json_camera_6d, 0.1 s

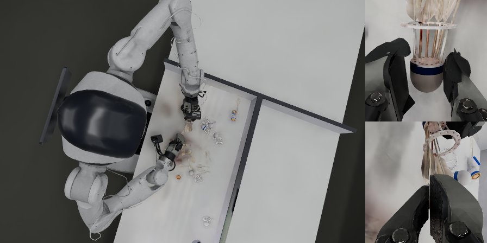R -7 73 1379, 46 -79 40, 56 -9 -82, 0. L 37 -19 1407, -3 79 61, -100 -2 -2, 24. Camera 1462, 0 -10 -100
{"right": {"position": [-0.007, 0.073, 1.379], "rotation": [-0.686, -0.605, -0.404, 0.564, -0.092, -0.820], "gripper": 0.000}, "left": {"position": [0.037, -0.019, 1.407], "rotation": [0.002, 0.615, -0.789, -0.999, -0.024, -0.021], "gripper": 0.024}}

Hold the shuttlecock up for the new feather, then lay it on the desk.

{"right": {"position": [-0.006, 0.069, 1.380], "rotation": [-0.688, -0.604, -0.403, 0.564, -0.095, -0.821], "gripper": 0.000}, "left": {"position": [0.037, -0.019, 1.407], "rotation": [0.002, 0.614, -0.789, -0.999, -0.024, -0.021], "gripper": 0.018}}
